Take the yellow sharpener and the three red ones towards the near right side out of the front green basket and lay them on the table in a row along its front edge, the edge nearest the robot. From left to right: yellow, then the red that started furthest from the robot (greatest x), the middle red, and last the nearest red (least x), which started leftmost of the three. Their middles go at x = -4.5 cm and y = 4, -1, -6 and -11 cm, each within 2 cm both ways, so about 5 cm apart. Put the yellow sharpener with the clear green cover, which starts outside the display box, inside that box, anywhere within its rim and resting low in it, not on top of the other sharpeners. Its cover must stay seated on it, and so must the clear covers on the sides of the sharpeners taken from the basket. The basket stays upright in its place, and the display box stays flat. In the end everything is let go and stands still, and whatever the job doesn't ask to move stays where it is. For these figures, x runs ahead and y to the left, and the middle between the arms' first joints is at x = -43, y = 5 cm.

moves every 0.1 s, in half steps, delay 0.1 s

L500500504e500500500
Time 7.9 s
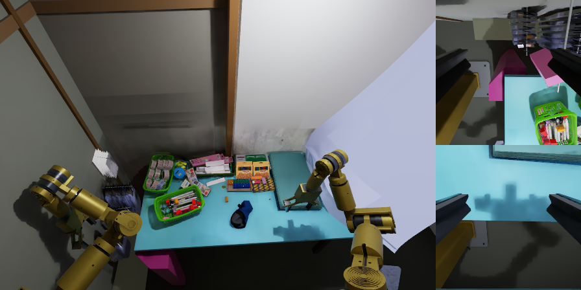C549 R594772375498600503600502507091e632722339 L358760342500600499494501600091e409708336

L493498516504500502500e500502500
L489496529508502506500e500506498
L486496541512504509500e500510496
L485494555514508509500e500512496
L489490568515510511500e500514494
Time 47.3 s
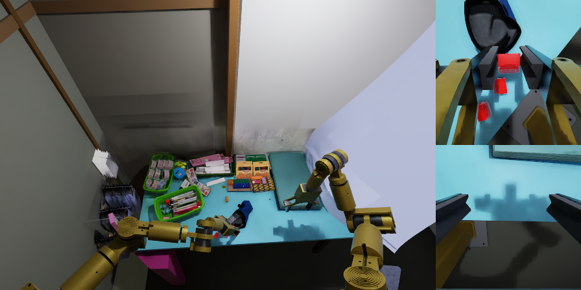C549 R594772375498600503600502507091e632722339 L520793363535589530566500425027e420703328

L510504491500506500500e504500496
hold
hold
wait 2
L500512500
L500522498
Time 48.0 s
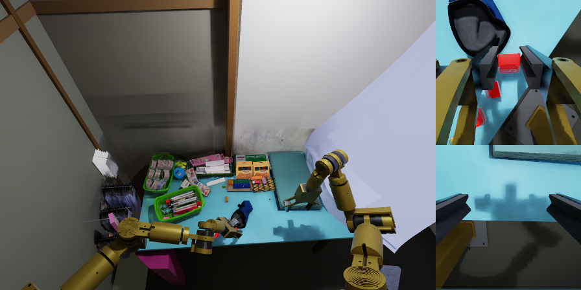C549 R594772375498600503600502507091e632722339 L523795361536588529562500422027e421704327

L498524498
L498522500
L500520500
L500516498
L500514498
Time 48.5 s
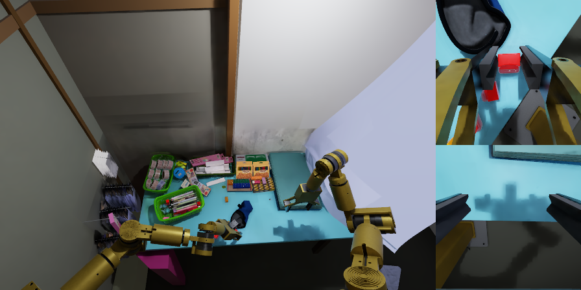C549 R594772375498600503600502507091e632722339 L523800361536588529562500422027e421707326

L498516500
L500510500
L500504500500500500512e502490502
L500500500500500500512e500490504
L498496504502500500509
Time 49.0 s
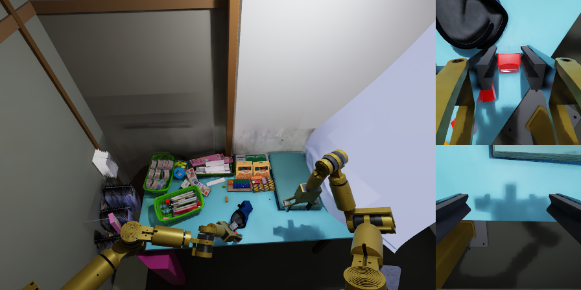C549 R594772375498600503600502507091e632722339 L523803360536589528562500421033e421708325

hold
hold
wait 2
L500488500
L500476500
L500470502
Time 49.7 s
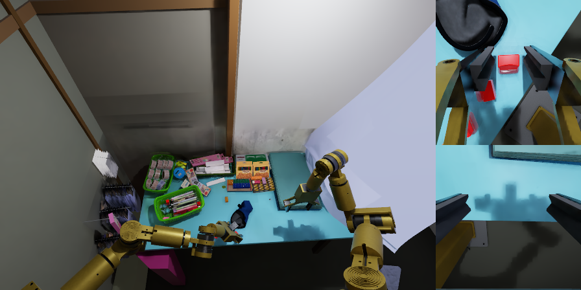C549 R594772375498600503600502507091e632722339 L523801360537589529561500421038e421706326

L500470502
L502478502
L502490502
hold
hold
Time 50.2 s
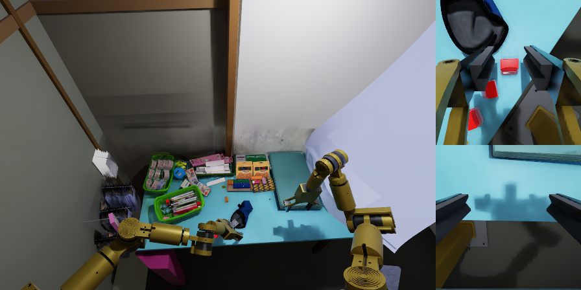C549 R594772375498600503600502507091e632722339 L523796360537588529562500421038e420703328

hold
L476498505496498504500e490494507
L415488514489490511500e460478530
L351466523481480519500e427458550
L313442517477478523500e403444557
L309422507479482523500e393440551
L338422500485488517500e404446537
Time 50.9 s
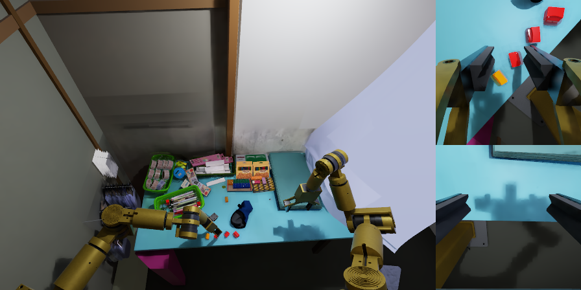C549 R594772375498600503600502507091e632722339 L489789360518597517571499430038e406695336

L398444501492494510500e433464521
L460474504e472486509
L494494502
hold
hold
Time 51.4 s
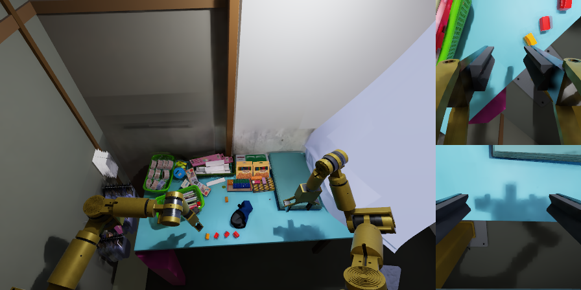C549 R594772375498600503600502507091e631722340 L471779360511599512574500433038e394689341

hold
R492504506e494502502
R467516520502504502500e476510505
R432528539506506506500e453520510
R401540551508506506500e429528513
R377548558508508506500e407530513
R359550561512506505500e393528511
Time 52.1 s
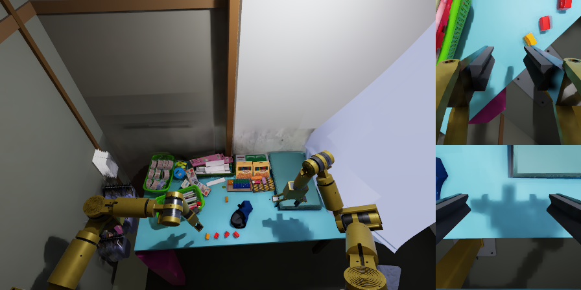C549 R579779386496600508600504501091e620726341 L471779360511599512574500433038e394689341

R345548558516502503500e382524506
R335540554518498501500e372518500
R331530548520496499500e370510494
R334516542524492497500e373502486
R342500532526490495500e383496480
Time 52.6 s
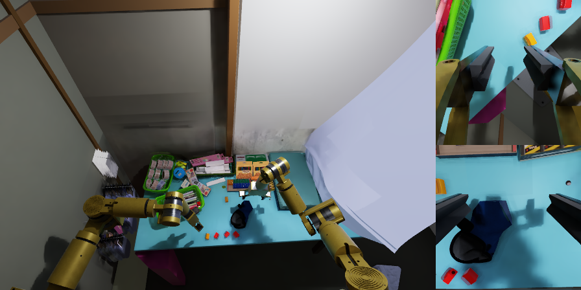C549 R540790403497596526600504499091e590731341 L471779360511599512574500433038e394689341

R355488523524488497500e397490477
R375480516522488499500e417490478
R406480507518490499500e439492481
R442486501510494498500e463494488
R476494497e484496495
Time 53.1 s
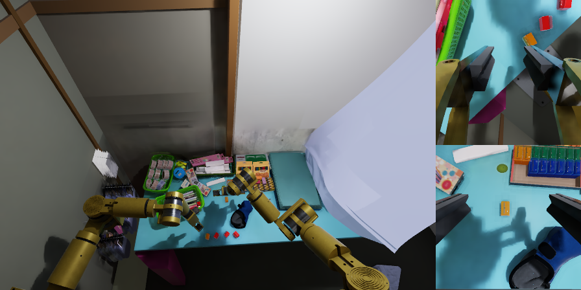C549 R510787410496589545600500508091e568729337 L471779360511599512574500433038e394689341

R494498498
hold
hold
hold
R502510498500500500460
R504522498500500500460
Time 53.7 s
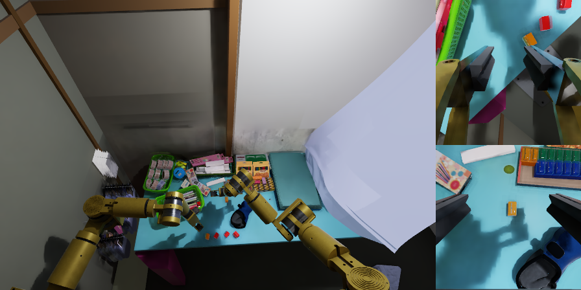C549 R507787409496589546600500509086e566729336 L471779360511599512574500433038e394689341

R506530496500500500460
R506530496500500500470
R506530496500500500487
R506530496
R508530496
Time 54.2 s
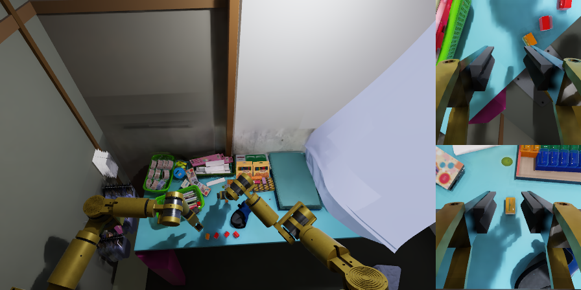C549 R509794409496589546600500509033e568732334 L471779360511599512574500433038e394689341

R506520496
R502520498
R500524500
R502520498
R502518498
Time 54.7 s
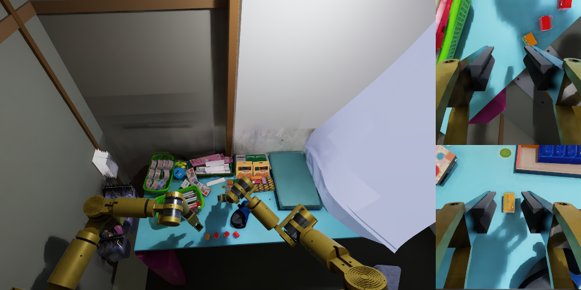C549 R509799409495588546600501509033e570735333 L471779360511599512574500433038e394689341

R502520500
R500514498
R500506498500502500479
R500502500500502500479
R500500500500500500487
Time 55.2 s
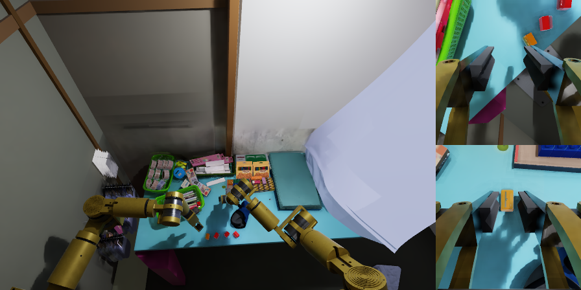C549 R510803409496588546600500508020e570736332 L471779360511599512574500433038e394689341

hold
hold
hold
R500488500500500500506
R500476500
R500472500
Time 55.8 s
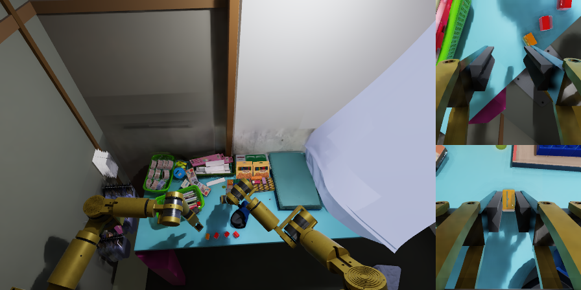C549 R510802408497589546600500507016e570736332 L471779360511599512574500433038e394689341

R498470502
R498470502
R500474502
R500484502
R498494502
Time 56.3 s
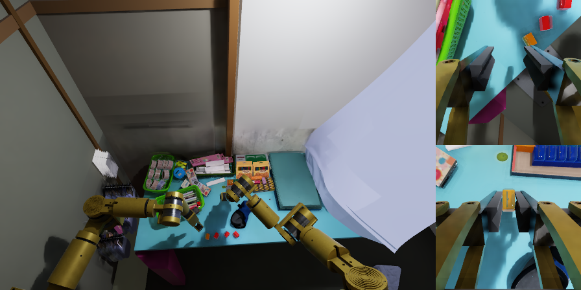C549 R510795408497589546600500507016e569733334 L471779360511599512574500433038e394689341

hold
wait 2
R502500510500502500500e496492504
R508500536500508500500e491478512
R515500561500514500500e483462521
R521498571500516500500e481450525
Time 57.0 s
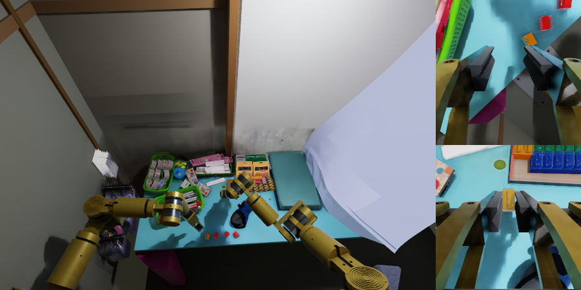C549 R511795414498589546600500504016e568730335 L471779360511599512574500433038e394689341

R523496569500516500500e481446523
R521496557500514500500e483452519
R514496533500508500500e489468511
R505496512e496486504
hold
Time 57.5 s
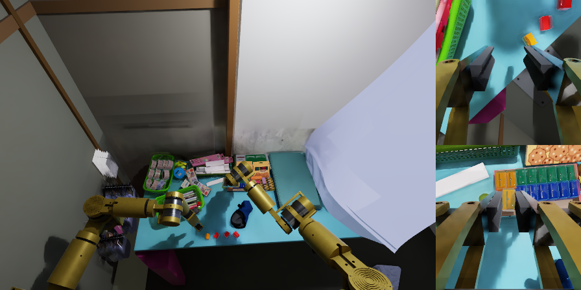C549 R516795427504589546600500493016e564720340 L471779360511599512574500433038e394689341

hold
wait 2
R496506500
R494512500
R496514498
R498514498
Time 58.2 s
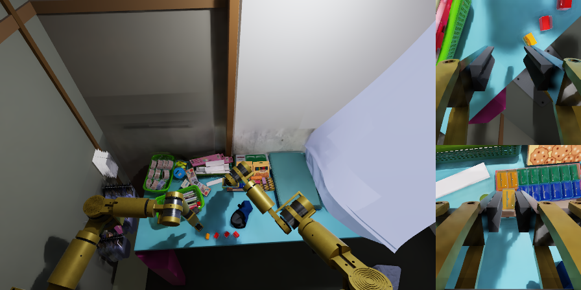C549 R515796427504588546600500493016e564720340 L471779360511599512574500433038e394689341

R500516500
R500514500
R500508498
R500504498500502500514
R500502500500502500509
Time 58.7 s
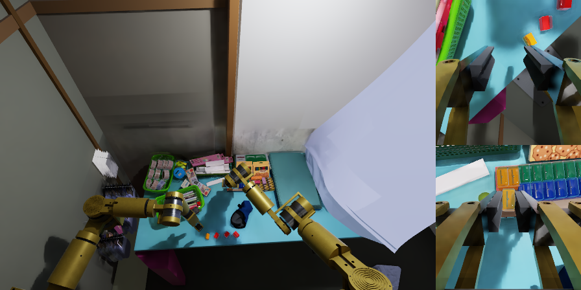C549 R515799427504588546600500492017e563720339 L471779360511599512574500433038e394689341

R498500500500500500505
hold
hold
hold
R500488500
R500476500
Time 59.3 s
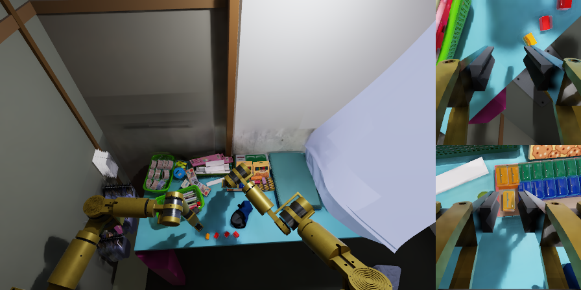C549 R515799427504589546600500492024e563720339 L471779360511599512574500433038e394689341

R500470502
R500470502
R500480502
R500492502
hold
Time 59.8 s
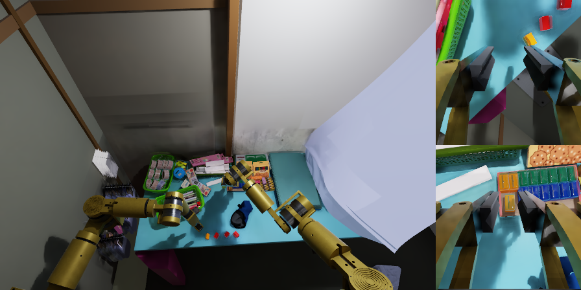C549 R515794427504589546600500492024e563719340 L471779360511599512574500433038e394689341

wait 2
R504498496e504500502
R513488489496502502500e514506505
R527474481494504504500e526510507
R536464470494504504500e542516510
R546462458494502502500e552520511
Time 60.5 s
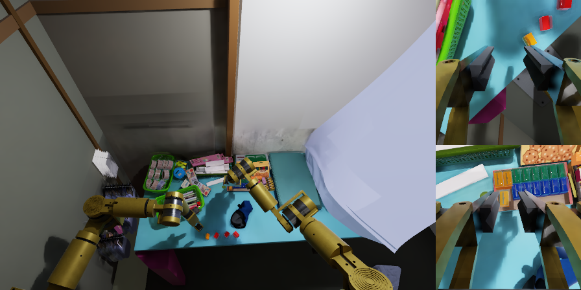C549 R518789423503590543599502490024e567720341 L471779360511599512574500433038e394689341

R552460451494500502500e556520509
R557466445494498500500e556520507
R557472449494496498500e548516506
R548480458e538512504
R529488475498498498500e524506501
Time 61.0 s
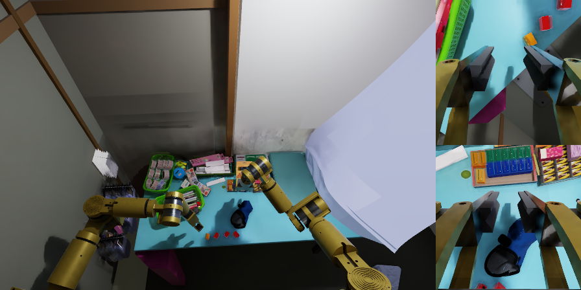C549 R531780409502593537600501492024e579724343 L471779360511599512574500433038e394689341

R512496493e508500500
hold
hold
hold
hold
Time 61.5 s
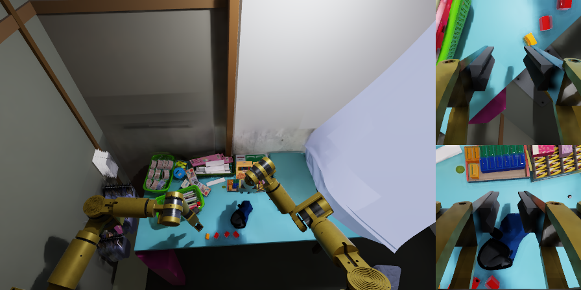C549 R534779407503593537600500493024e582725344 L471779360511599512574500433038e394689341

hold
hold
hold
hold
hold
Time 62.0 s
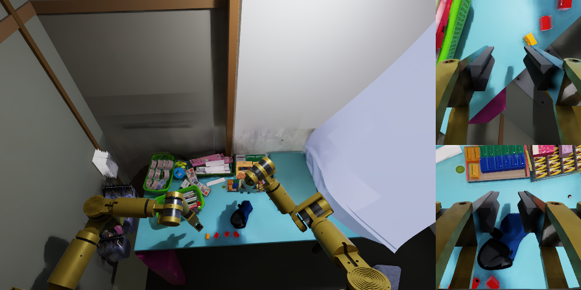C549 R534779407503593537600500493024e582725344 L471779360511599512574500433038e394689341

hold
hold
hold
hold
hold
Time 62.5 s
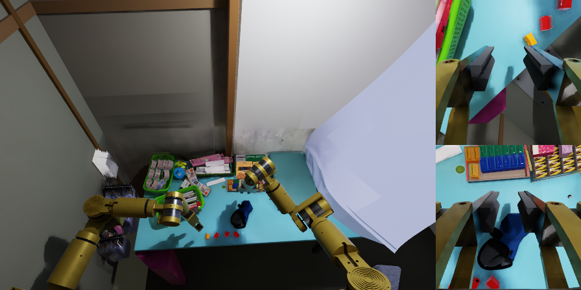C549 R534779407503593537600500493024e582725344 L471779360511599512574500433038e394689341

done
